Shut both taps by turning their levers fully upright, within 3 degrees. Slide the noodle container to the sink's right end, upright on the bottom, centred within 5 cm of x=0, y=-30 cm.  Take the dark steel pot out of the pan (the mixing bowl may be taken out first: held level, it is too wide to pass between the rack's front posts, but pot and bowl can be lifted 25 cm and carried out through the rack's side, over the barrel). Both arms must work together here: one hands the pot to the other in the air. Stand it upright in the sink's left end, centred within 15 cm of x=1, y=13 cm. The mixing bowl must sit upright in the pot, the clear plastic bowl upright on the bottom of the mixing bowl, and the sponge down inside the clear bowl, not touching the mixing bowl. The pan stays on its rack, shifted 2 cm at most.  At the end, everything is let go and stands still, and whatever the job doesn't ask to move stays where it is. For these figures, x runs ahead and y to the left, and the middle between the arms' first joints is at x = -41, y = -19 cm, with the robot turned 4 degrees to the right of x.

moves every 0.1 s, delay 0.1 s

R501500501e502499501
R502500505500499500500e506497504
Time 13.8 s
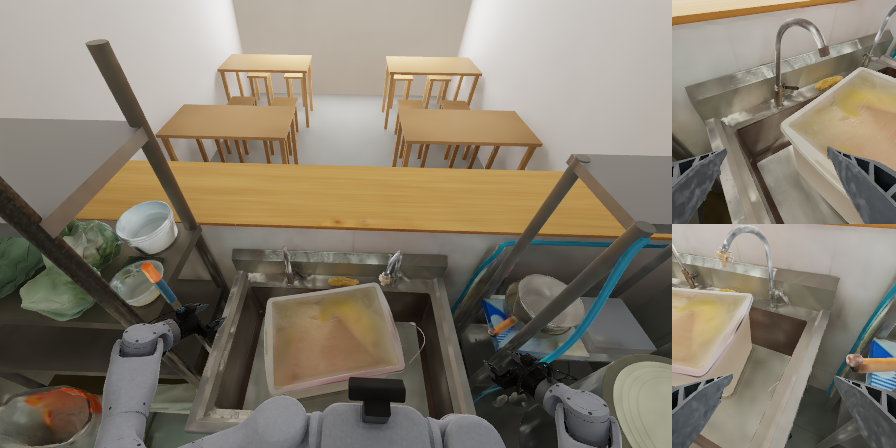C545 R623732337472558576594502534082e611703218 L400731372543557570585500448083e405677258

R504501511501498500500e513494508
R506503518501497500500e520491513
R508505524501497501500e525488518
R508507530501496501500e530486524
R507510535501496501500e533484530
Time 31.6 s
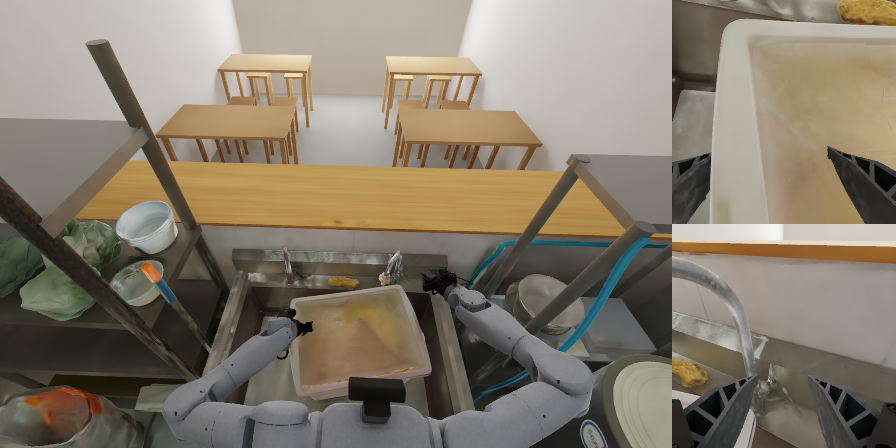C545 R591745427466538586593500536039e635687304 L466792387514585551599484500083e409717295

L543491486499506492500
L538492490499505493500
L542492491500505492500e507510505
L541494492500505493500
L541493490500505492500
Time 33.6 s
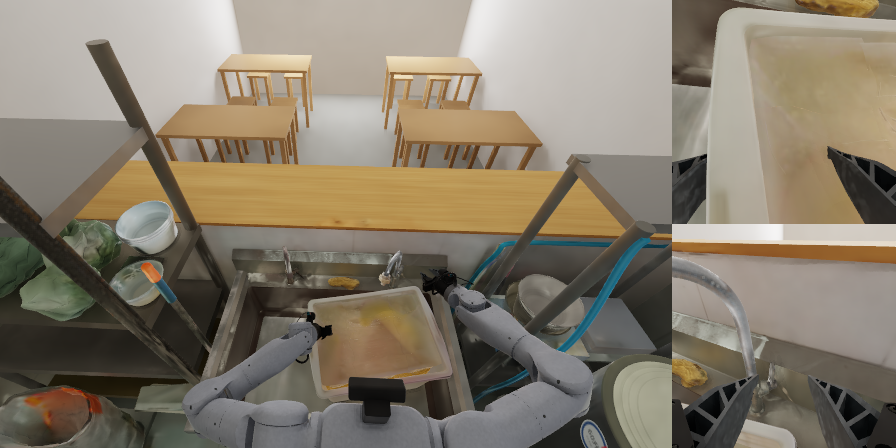C545 R591745427466538586593500536039e635687304 L484793384517585550598482499083e416727300

L535495492500505493500
L532494491500505493500
L539495490500506492500e508508504
L532495491499505493500
L540493489499506491500e506506504
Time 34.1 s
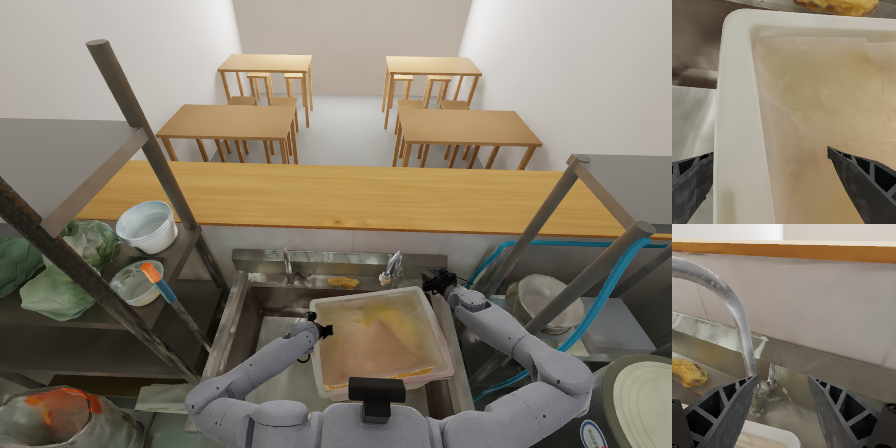C545 R591745427466538586593500536039e635687304 L485793384516585550598482498083e417728301

L531495490499504493500e504504503
L531495490499505493500
L528495489499505493500
L500500500500500500500
hold
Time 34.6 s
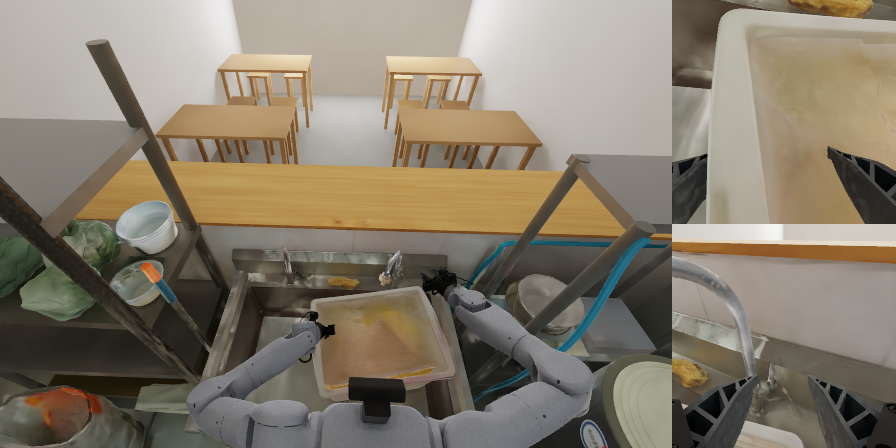C545 R591745427466538586593500536039e635687304 L487793385517585550598482498083e417728301

L502499499
L503499498
L503499498
L503499499
L503499499
L503499499
L502500499
L502500499
L503499499
L503499499
L492492501
L482484504
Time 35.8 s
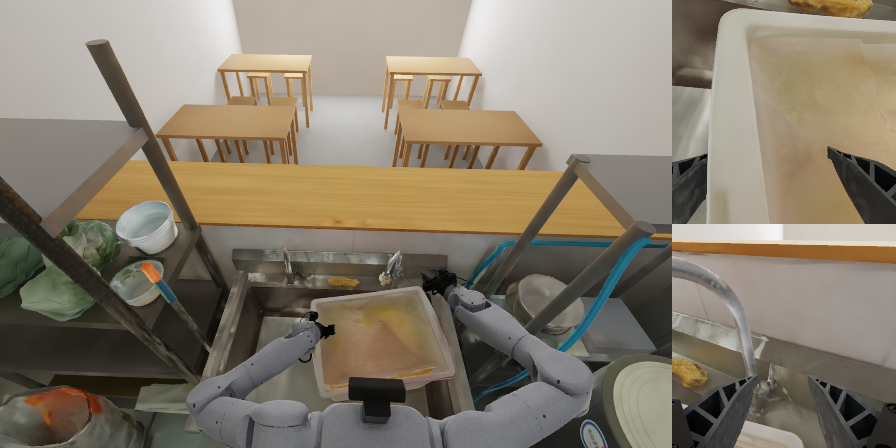C545 R591745427466538586593500536039e635687304 L487793384518585550598481498083e416727301

L476466507
L475453507
L469450502501501506493
L460454497500503509493
L454458493500504511489
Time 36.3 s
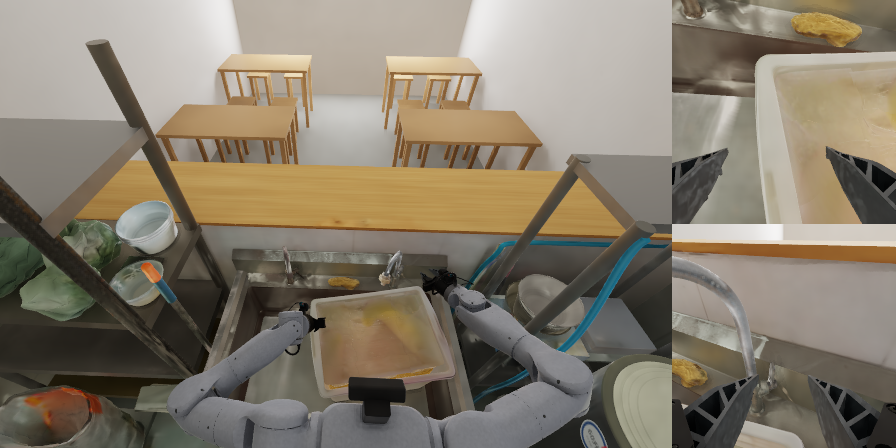C545 R591745427466538586593500536039e635687304 L477775383517586547598483495079e409716298

L451459493500504512493
L451460491499504512489
L451459492499504512492
L451459492500504512488
L451459492500504512492
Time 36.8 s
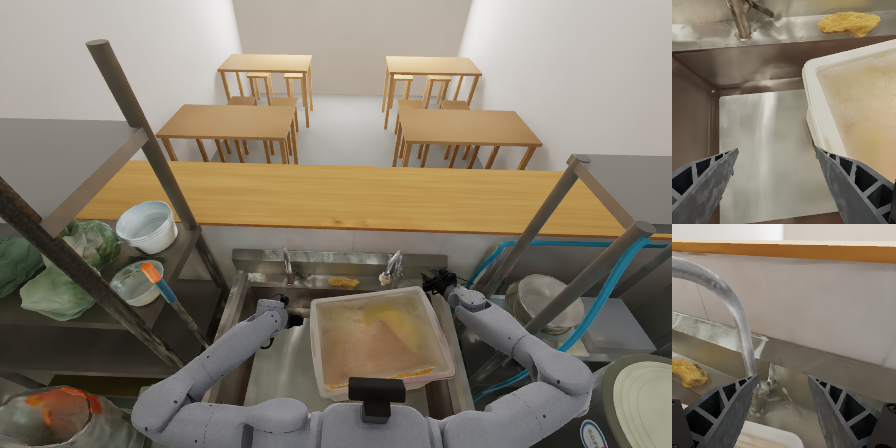C545 R591745427466538586593500536039e635687304 L455756376505590542599501486062e402695290

L451459490499504512489
L452458491499503512492
L450458492499503512488
L448462489498504514492
L445462489498503515489
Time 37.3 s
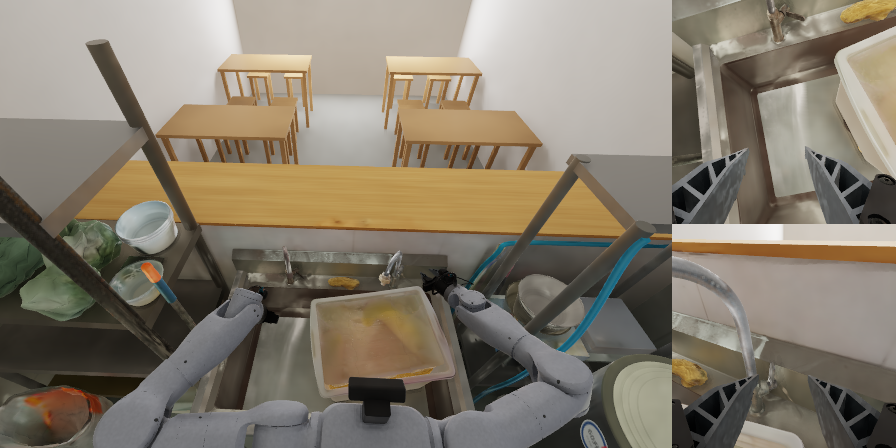C545 R591745427466538586593500536039e635687304 L435736370494592540596517476044e404668276

L446461491498503514492e533441476
L445461493498503514493e530455481
L445463493498503513500
L447463495498503512500
L448462497499503512500e532467494
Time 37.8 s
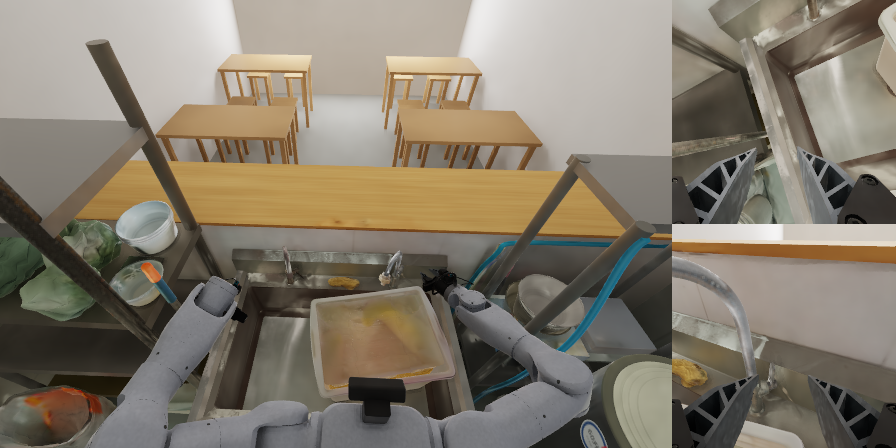C545 R591745427466538586593500536039e635687304 L411719365478591536587535465033e418644267

L447462498499503512500e538463501
L443464496497503514500
L444464498497503513500
L446464498498503512500
L446464499499504512500
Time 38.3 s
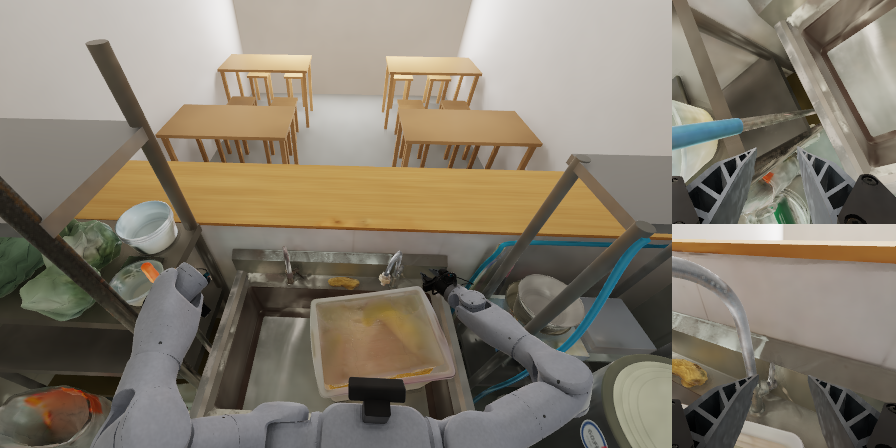C545 R591745427466538586593500536039e635687304 L387702363464587535575549456033e430632268

L447464498498504512500
L447464498498503512500e507494512
L447463499498504513500
L467477499499502508500
L488491499500499503500
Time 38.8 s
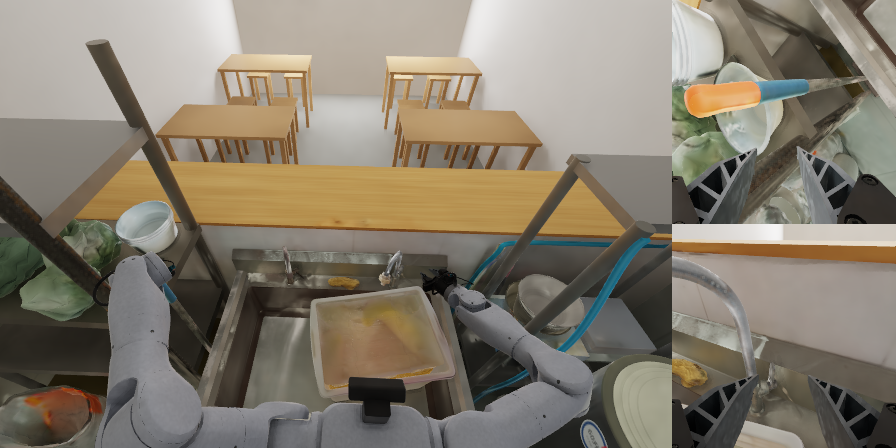C545 R591745427466538586593500536039e635687304 L363685362451580535561560448033e433629272

L498498500
L498498500
L498497501
L498497501
L498498501
L499498500
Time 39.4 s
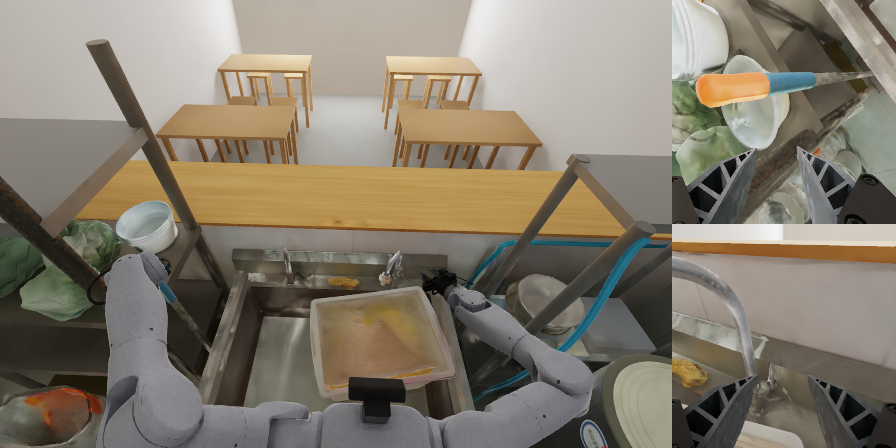C545 R591745427466538586593500536039e635687304 L361685361450580534561560448033e433629273

hold
R504500501499502500500e500498500
R517503502495507498500e499493501
R534505503491513494500e499486502
R550503501488517491500e498480502
R564498495486521488500e497474500
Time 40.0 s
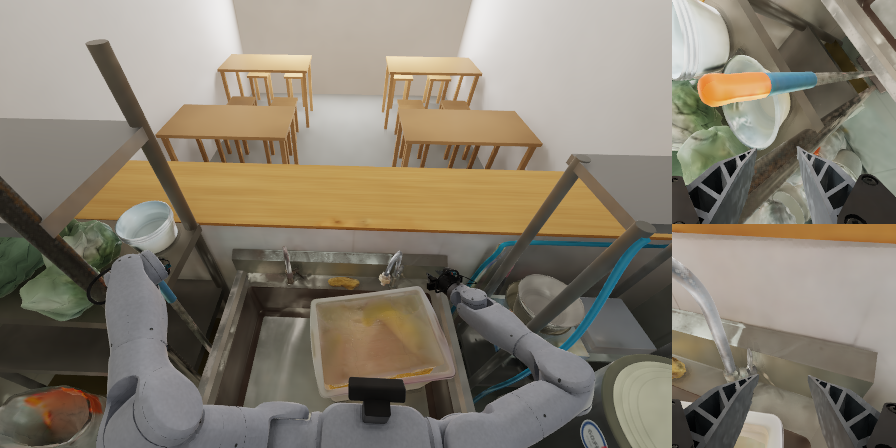C545 R601749427480549585597498523039e634684304 L361684361450580534560560448033e433629273

R579491486484525486500e496470497
R585483475483526484500e496467494
R587474464484526483500e496466491
R583467455485525484500e496468487
R574463451486522486500e496471485
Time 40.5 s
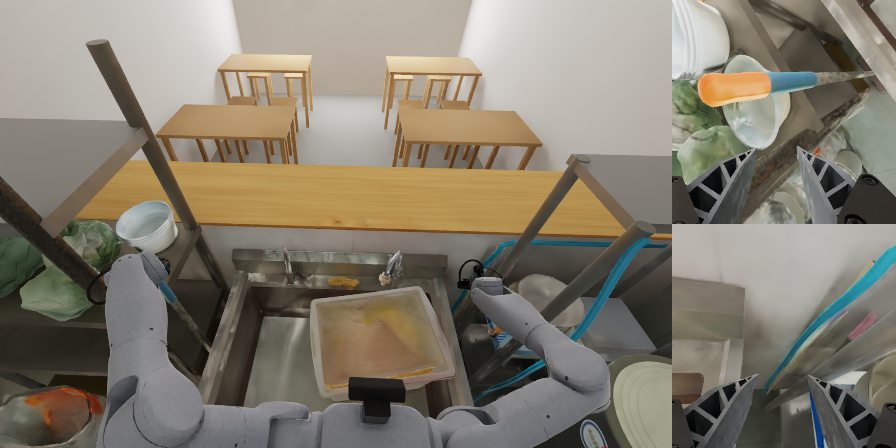C545 R642746414531571563595473483039e633670302 L361684361450580534560560448033e433629273

R561464454488518489500e496476485
R546469462491514491500e497482488
R527479476495509494500e498489492
R511489491498503498500e499495497
R503496499
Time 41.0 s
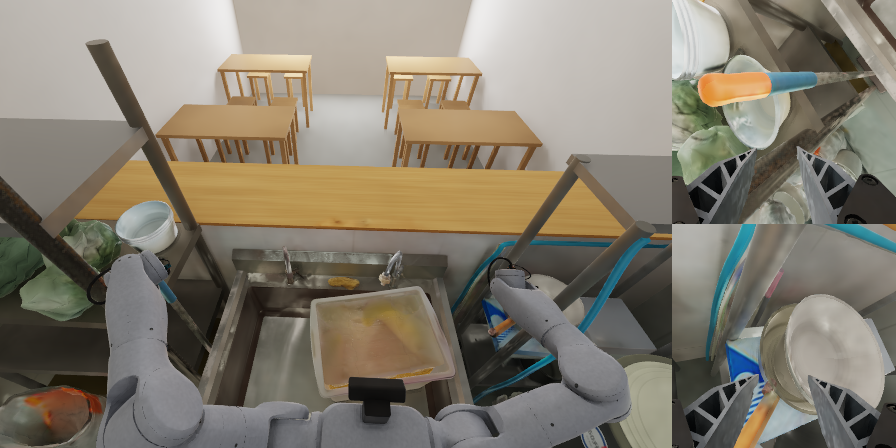C545 R666734396556573539583454467039e632661296 L361684361450580534560560448033e433629273

R501498501
hold
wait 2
R504503501e499501503
R514512505500502500500e497503512
R526524510500503500500e494507523
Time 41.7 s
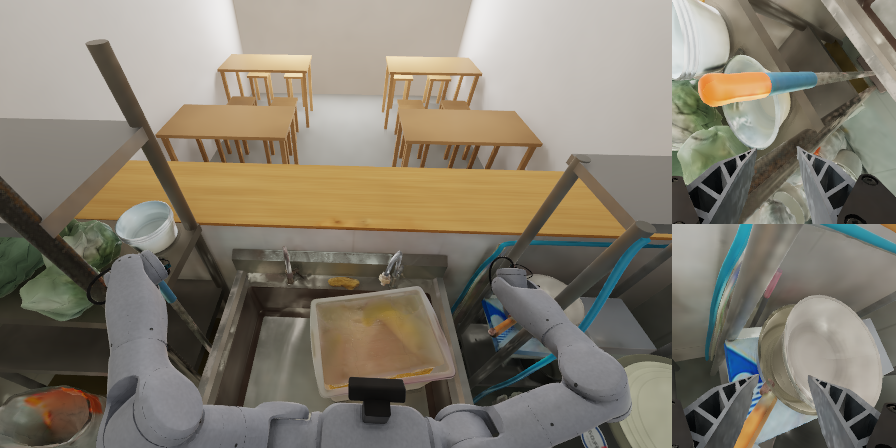C545 R667734396556573539583455467039e631661298 L361684361450579534560560448033e433629273

R533534515e492512533
R534539518e490518538
R531540519499500498500e488524539
R525538519499498497500e488527535
R517533515499497497500e490525528
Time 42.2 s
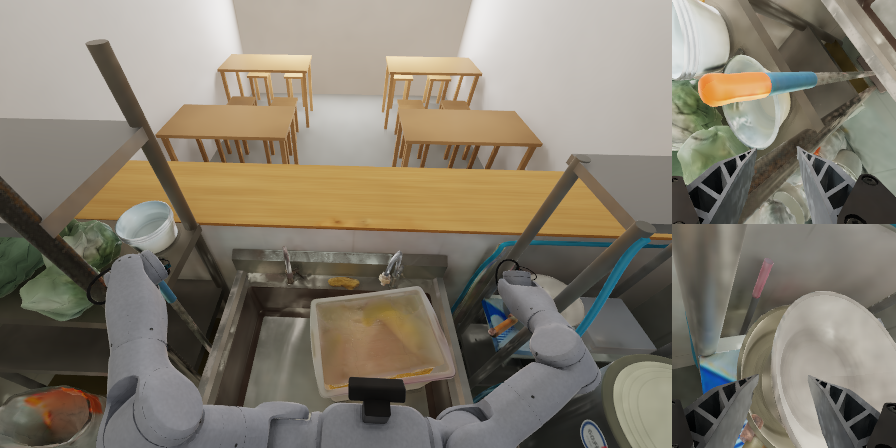C545 R682750406556573539582455465039e627668312 L361684361450579534560560448033e433629273

R509522509499497498500e493518517
R502510504e497508507
R500502502
hold
hold
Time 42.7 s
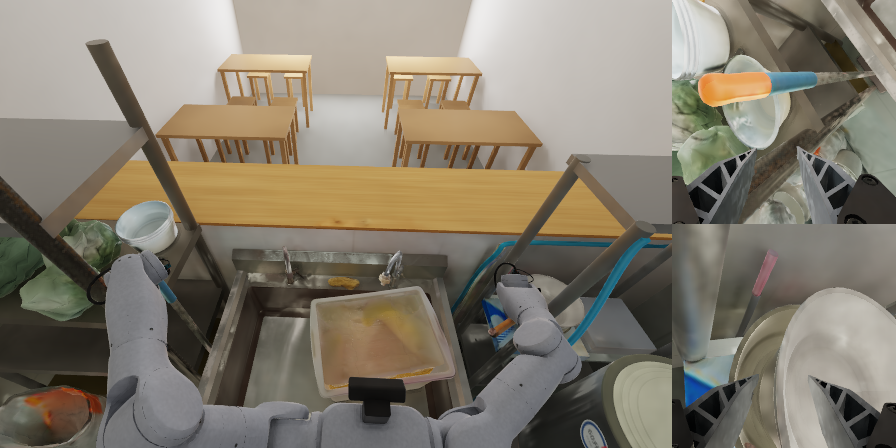C545 R685757409557572540582453468039e624674318 L361684361450579534560560448033e433629273

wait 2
R499500501500500500460
R500500501500500500460
R500500500500500500474
R500500500500500500494
hold
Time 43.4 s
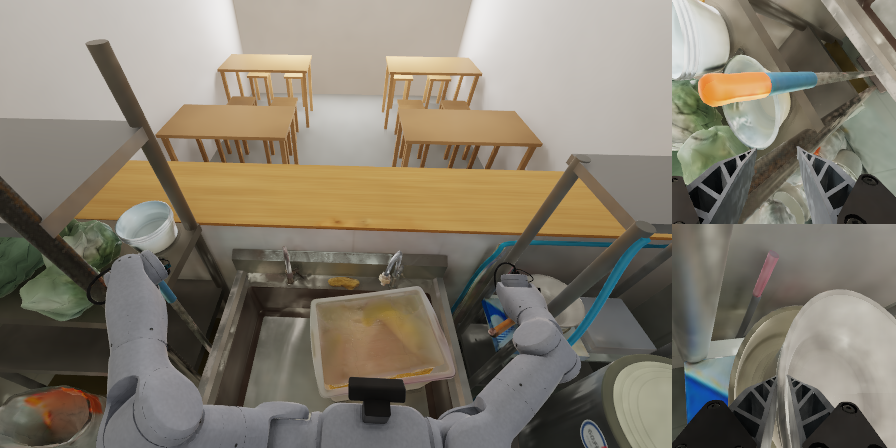C545 R685757409557572540582453468004e624673318 L361684361450579534560560448033e433629273

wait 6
R499485499498500501497
R499470499496500501497
R497461501496500501497
R494462501495500501497
R488470499490499501497
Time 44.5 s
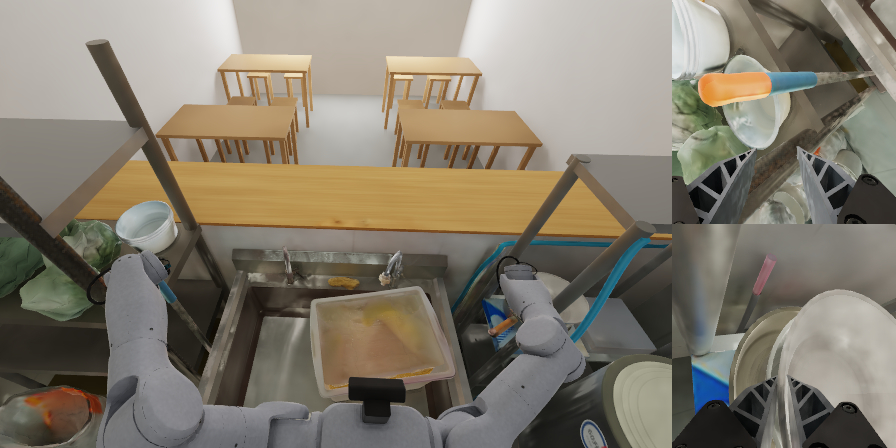C545 R683748408555576535583453471004e623669318 L361684361450579534560560448033e433629273

R483476497486498501497
R483483498488498500497
R487486499491498500497
R489490497491498500497e483490513
R491490497492499500497e480490514
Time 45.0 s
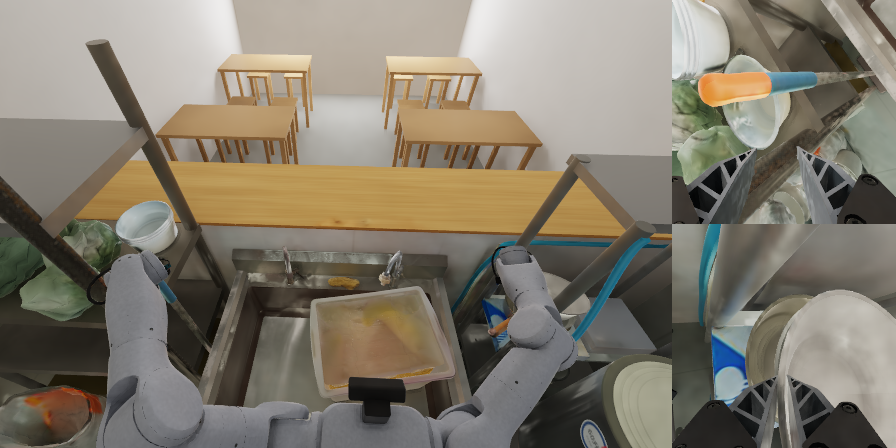C545 R675740405551584519586451484004e617663322 L361684361450579534560560448033e433629273

R491488497492498499497
R490487498493498499497
R489488498493498500497
R489489498493498501497e481493512
R492490498495499500497e480493512
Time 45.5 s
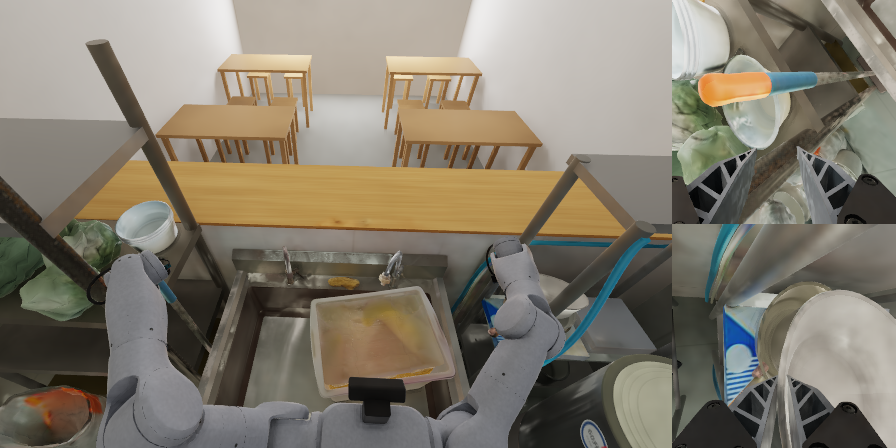C545 R669737402549587509587451493004e610660326 L361684361450579534560560448033e433629273

R482480495491496500497
R468473493488493503497
R459463494490490504497
R455459494493488505497
R453457495498487507497
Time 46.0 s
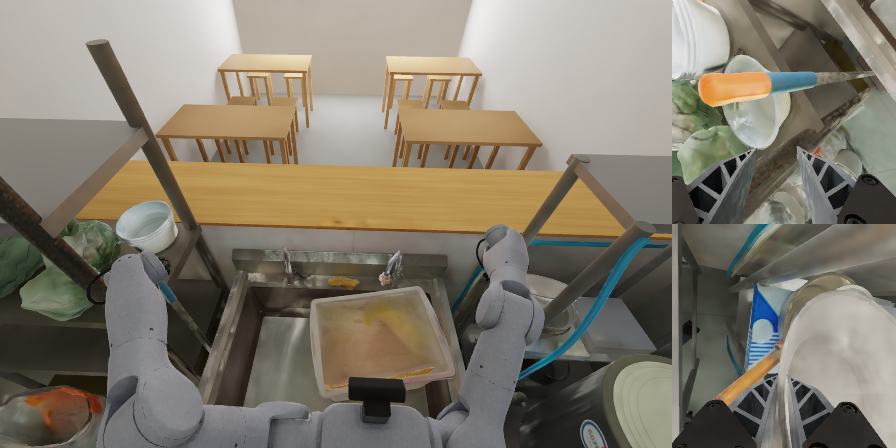C545 R654727398543591499590458510004e597651328 L361684361450579534560560448033e433629273

R453457495500487508497e467462482
R455457493503486508497e466463478
R460457492504486506497
R460459491505487507497
R462461491506486508497
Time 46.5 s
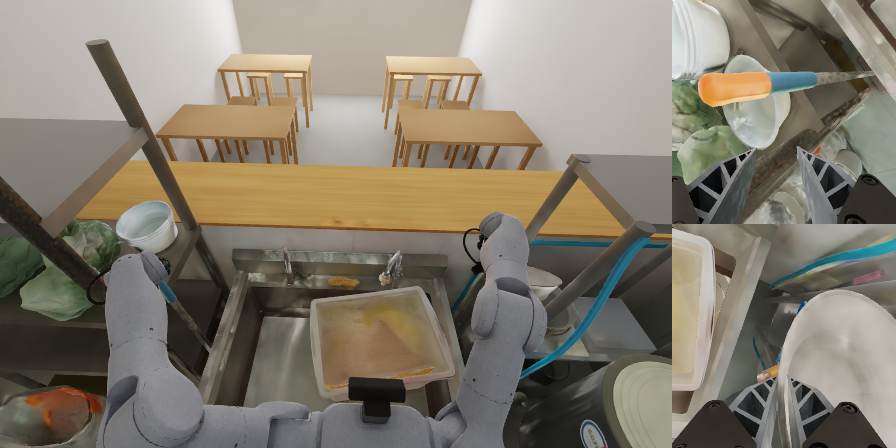C545 R631709394527596509590472532004e585634318 L361684361450579534560560448033e433629273

R477475495505491505497
R493489498503498501497e493494493
Re494499501
R502499499
R502499500
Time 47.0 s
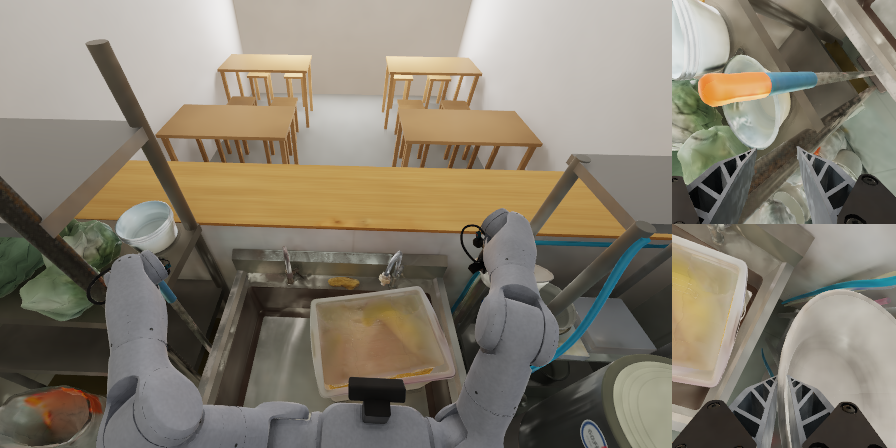C545 R623701392519597516588476540004e582628310 L361684361450579534560560448033e433629273

R502499500
hold
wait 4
R502503499499499500497e501501501
R507511494498496498497e505501499
R514523488496491497497e510500496
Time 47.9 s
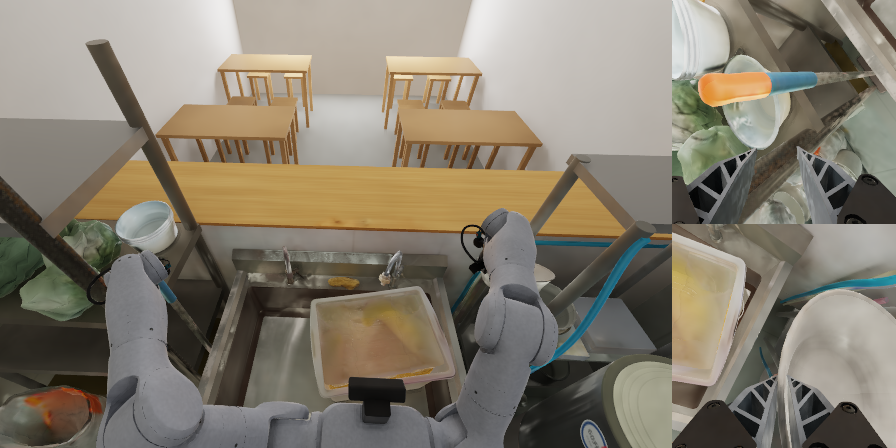C545 R625701392521596516587474541004e583628310 L361684361450579534560560448033e433629273

R516536482495486497497e516501494
R513546479494481498497e520502492
R505554477494477500497e524502490
R492560477496473502497e526504488
R475563477498469506497e527505487
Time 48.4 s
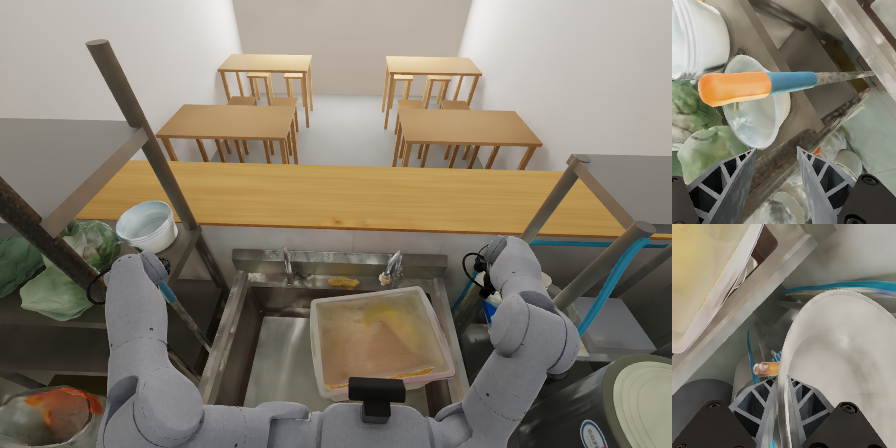C545 R632721383523596516567473569004e591629307 L361684361450579534560560448033e433629273

R455563476500466511497e528506486
R436559475502465516497e529508486
R418551471504466520497e528509486
R406538467506467523497e527510486
R399523462507470526497e525511486
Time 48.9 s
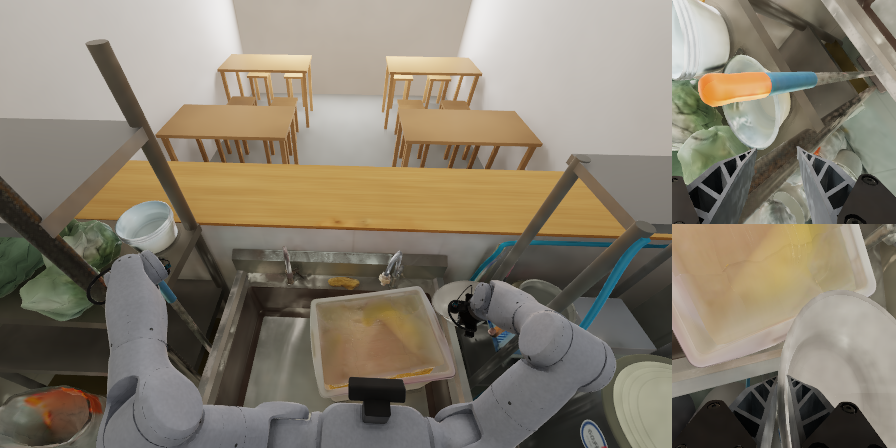C545 R605749371489596524520479596004e604633301 L361684361450579534560560448033e433629273

R400509460506473527497e522511487
R409498460506477525497e519511489
R424490463505482522497e516509491
R442488469503487518497e512507493
R464490481502492511497e507505496
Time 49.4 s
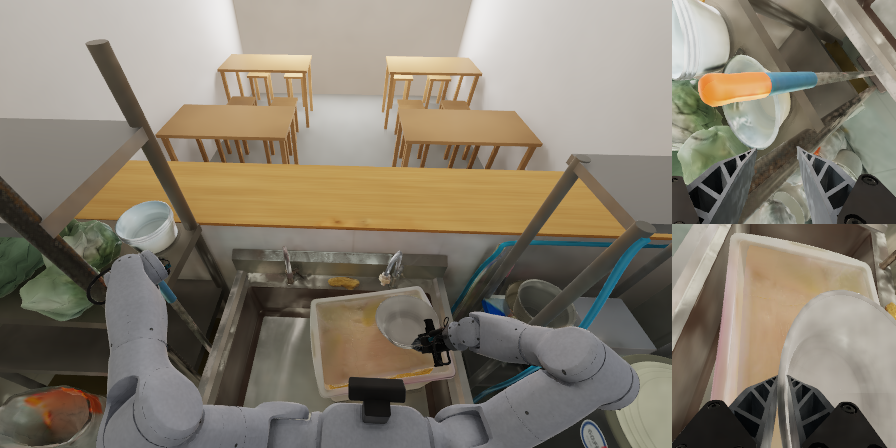C545 R563752351443580518489472595004e613637297 L361684361450579534560560448033e433629273

R484495493501496505497e503502498
R494497499
R497498500
R497498500
R497498499
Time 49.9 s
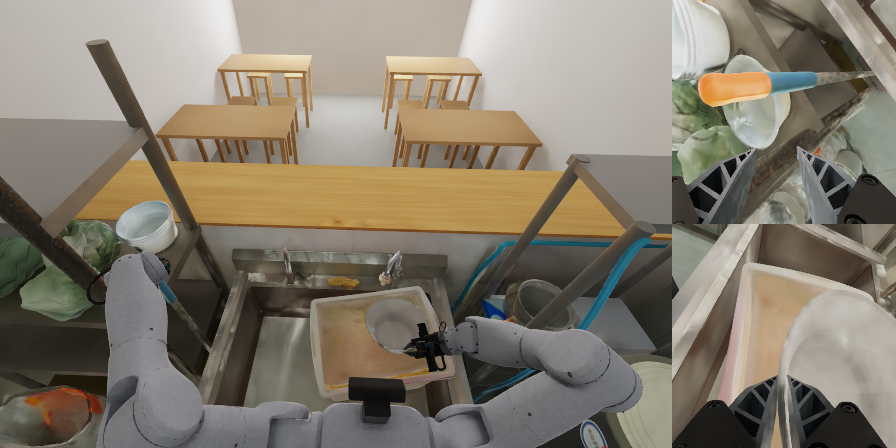C545 R557750347437576515486470594004e615638296 L361684361450579534560560448033e433629273

R497499499
R498499500
R498499500
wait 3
R501504501501500499497e499500504
R504513507503499497497e495502515
R506525514505496495497e489505531
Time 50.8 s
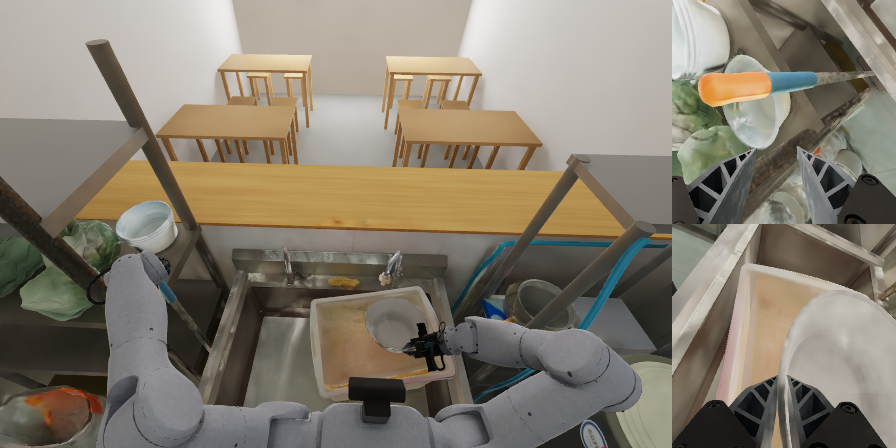C545 R557751348437576516486468594004e614639298 L361684361450579534560560448033e433629273

R505536517506493494497e484511546
R498544515506490495497e481519554
R488547508505487498497e479527556
R479546501504486501497e478533554
R474542494503487503497e479535546
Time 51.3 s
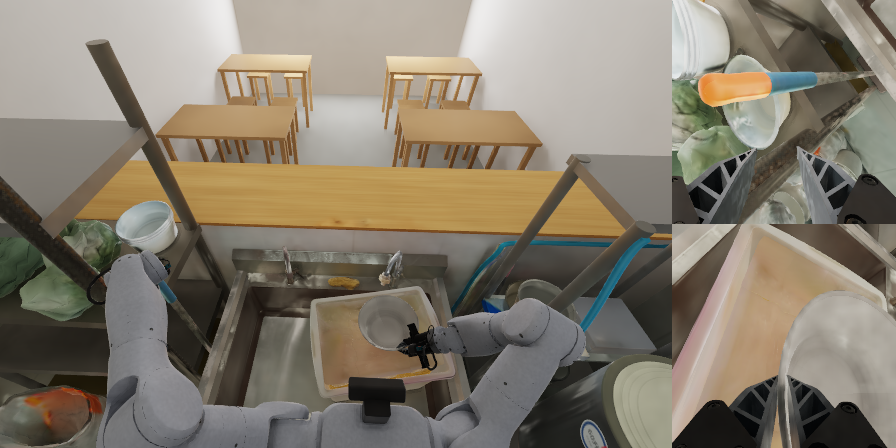C545 R554768356438576517470457585004e606646318 L361684361450579534560560448033e433629273

R475534490502489505497e482531535
R482522491500493504497e488522522
R493511496499497501497e494510509
R499503500
hold
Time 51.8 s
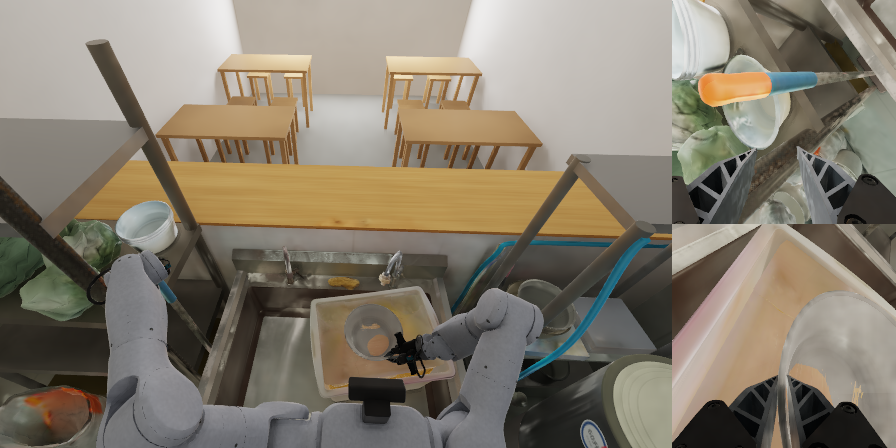C545 R546779353431572510463453580004e600657331 L361684361450579534560560448033e433629273

hold
hold
R501501500500500499523
R501501500500500499523
R501501500500500500517
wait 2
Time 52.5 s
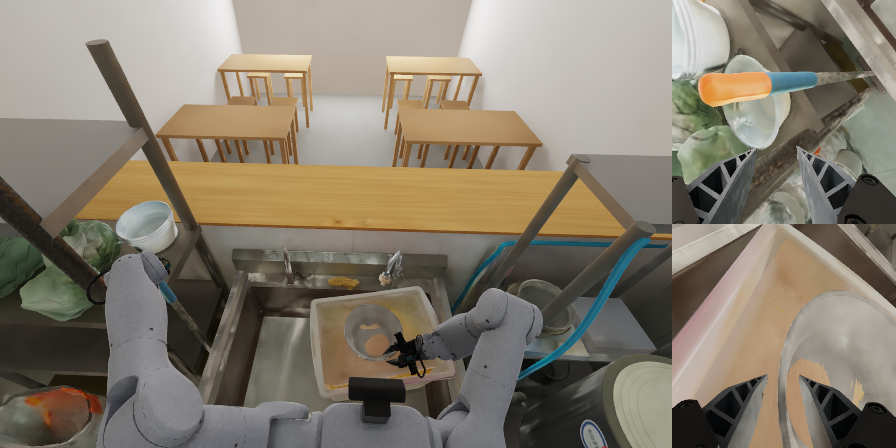C545 R546779353432572510462453580025e600656330 L361684361450579534560560448033e433629273

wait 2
R514485497
R527470495
R535461498501502499500
R536459500502503499500
R536459507501509500500
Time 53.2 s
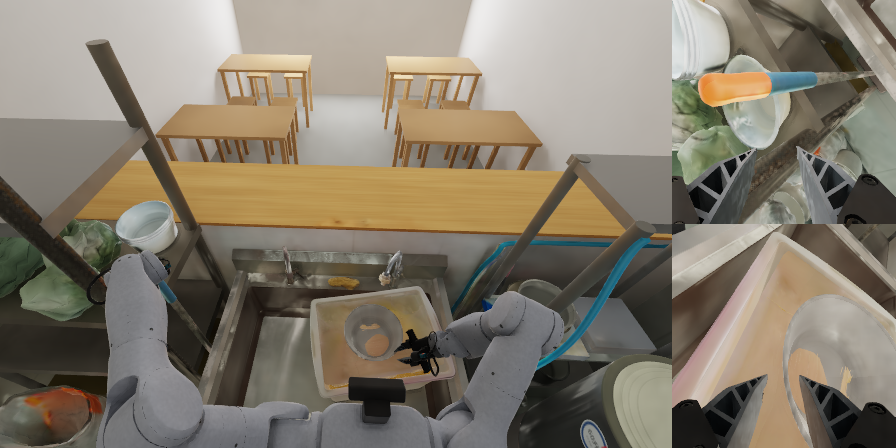C545 R556769351432573510463454580025e603648322 L361684361450579534560560448033e433629273

R535459515501514500500
R534458518501516499505
R534458518501517499505e495474464
R534459518501517499506e496477463
R532457519502518500500
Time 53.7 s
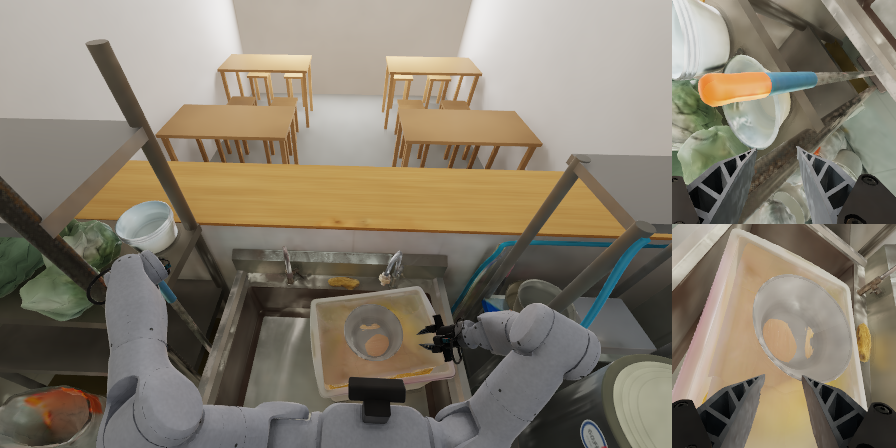C545 R573749359437573527485454588030e602634306 L361684361450579534560560448033e433629273

R534458519502518499505
R535459517501517498500e490484470
R522475510501509498500e500492477
R506488505502502500500
hold
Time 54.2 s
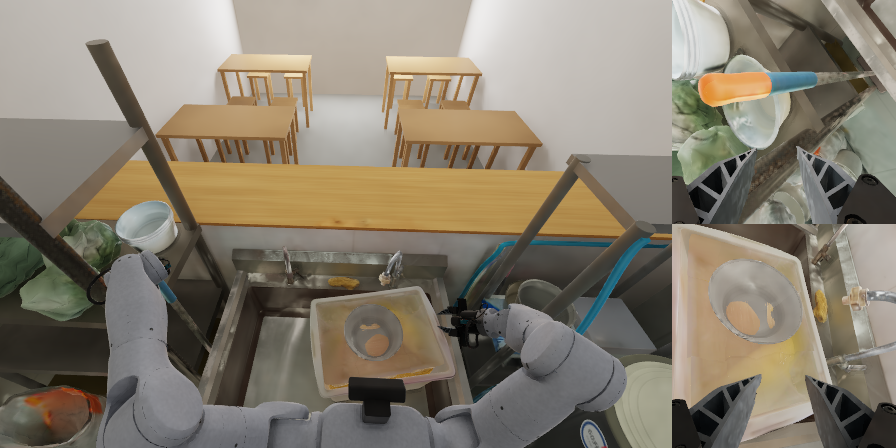C545 R586732366446573543507453588035e598627294 L361684361450579534560560448033e433629273

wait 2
R502499504501502500500e501501500
R505497514503506501500e503502501
R511493529506511502500e506504503
R517490542508515503500e509506505
R524487551510520503500e511508506
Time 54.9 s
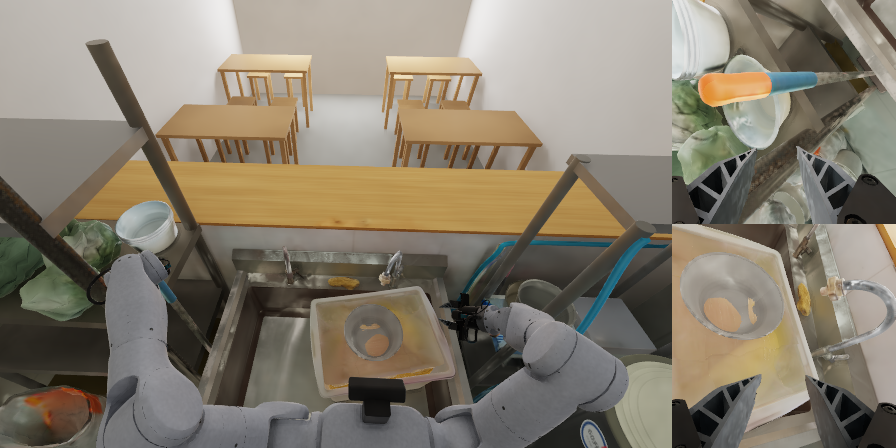C545 R590730375450569553518448584035e600628295 L361684361450579534560560448033e433629273

R533485556511525504500e513509507
R542483556512528506500e514511508
R552483554511531507500e516513508
R561485548510534507500e517514508
R567488539509536508500e518515507
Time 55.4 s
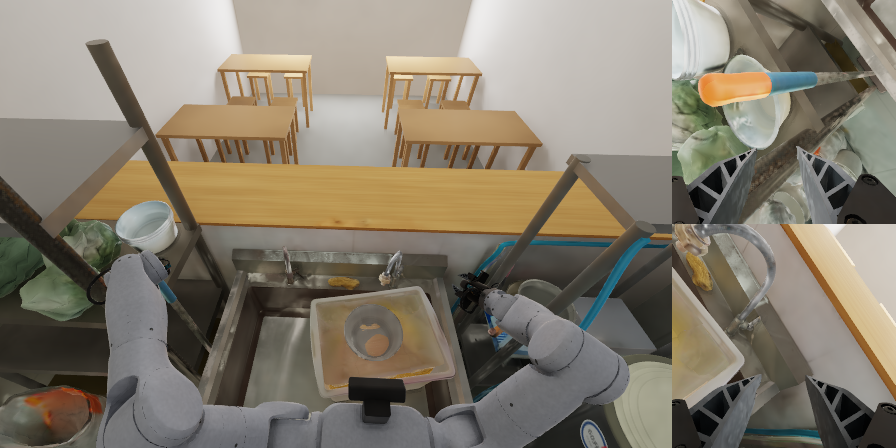C545 R611721403481552583559438552035e606633298 L361684361450579534560560448033e433629273

R570494527506537510500e518516507
R571501515504537511500e518517506
R569508504502536512500e517518506
R564517493499535513500e517518505
R556522484497533513500e515518504
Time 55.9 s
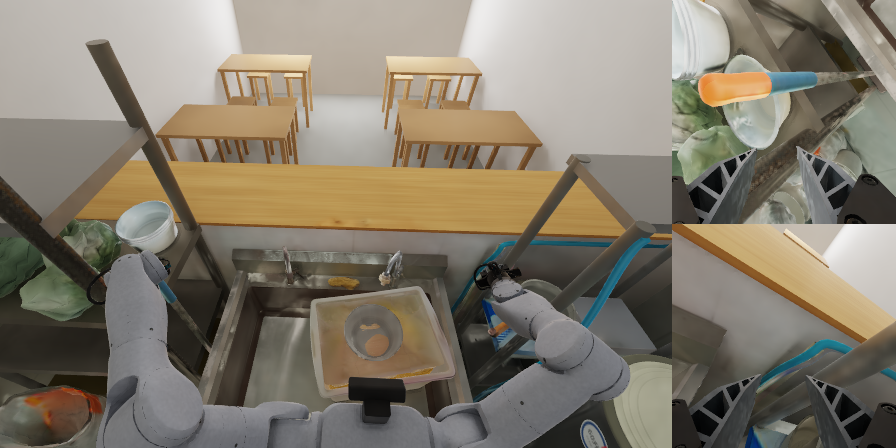C545 R648721413530547583587450496035e615640301 L361684361450579534560560448033e433629273

R545526478496530513500e514517503
R535528476495526514500e513516502
R525528476495522513500e511514502
R518525477495519512500e509512501
R511522480495515510500e508510501
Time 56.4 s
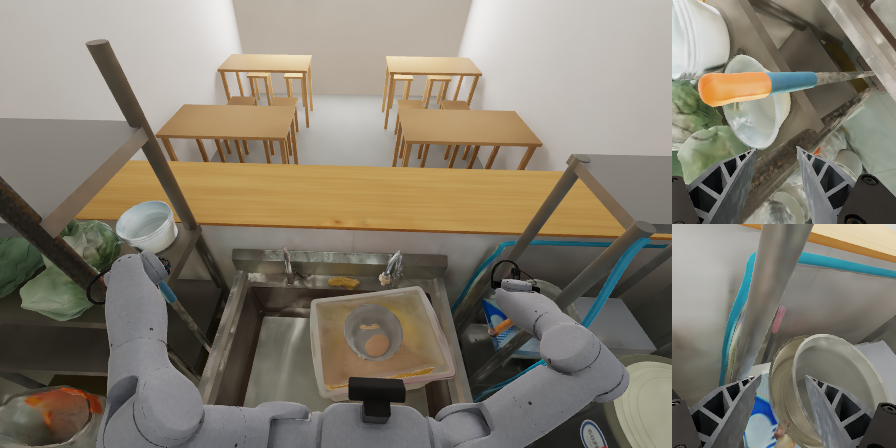C545 R668734402553564556585468457035e621647302 L361684361450579534560560448033e433629273

R507516486497510507500e506508500
R503510492498505504500e503505500
R501504497499502502500e501502500
hold
hold
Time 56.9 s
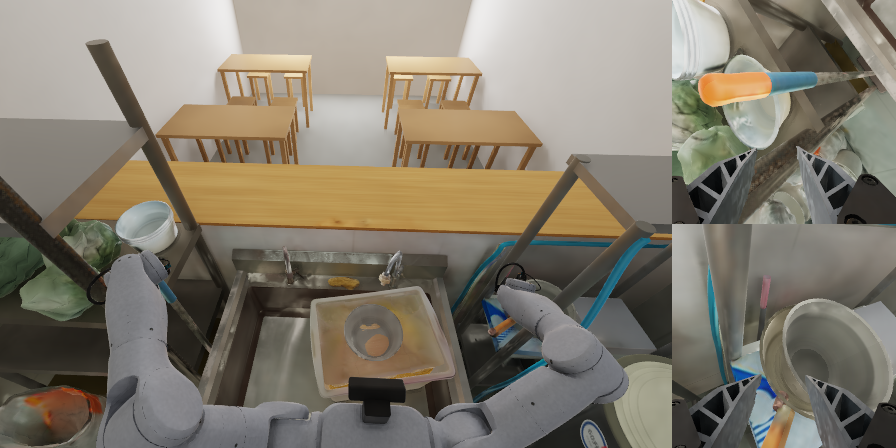C545 R670739397553571547581473448035e623650303 L361684361450579534560560448033e433629274

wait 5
L497506504500501500500e498501506
L488522514499503499500e495503522
L475542523497504497500e491507542
L465557525495504498500e489514555
L461559521496504500500e489519555
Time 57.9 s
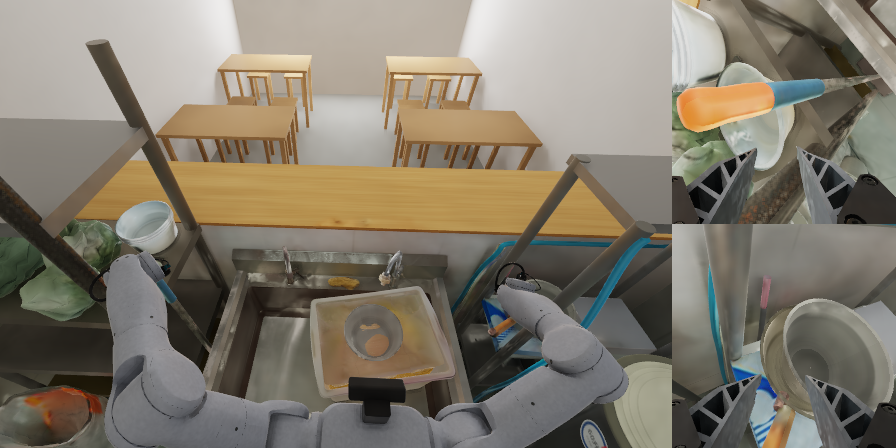C545 R670739397553571547581474448035e623650303 L353696370454581537558559444033e430632284

L465552514497503500500e490520546
L474534505e493516530
L487515500e497508513
L496504499
hold
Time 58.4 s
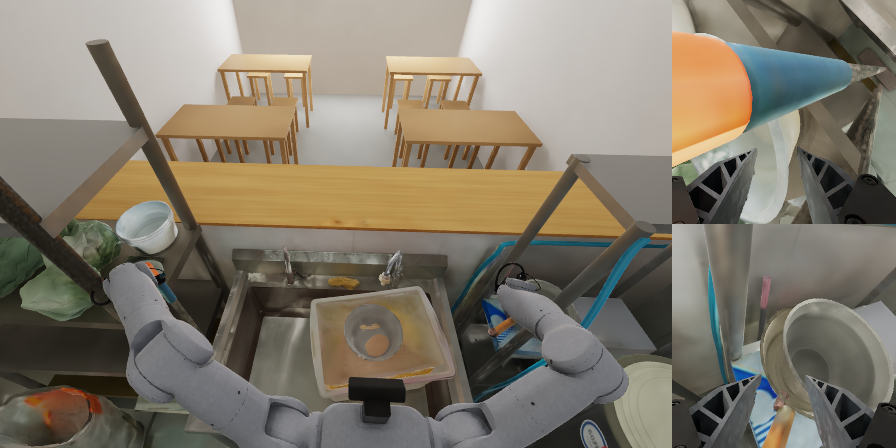C545 R670739397553571547581474448035e623650303 L343710374455582536557557441033e427638299

hold
hold
L500501499500501500468
L500501500500501500468
L500501499500500500482
L500500500500500500494
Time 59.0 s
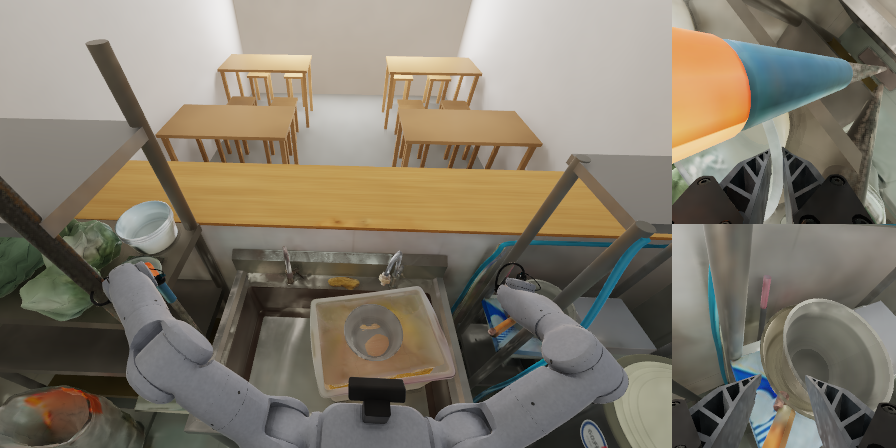C545 R670739397553571547581474448035e623650303 L343711374455582536556557440007e427638299

L500500500500500500494
L500500500500500500494
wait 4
L499485502
L498470503501500501494
L496455508503500504494
L496450510504500505494
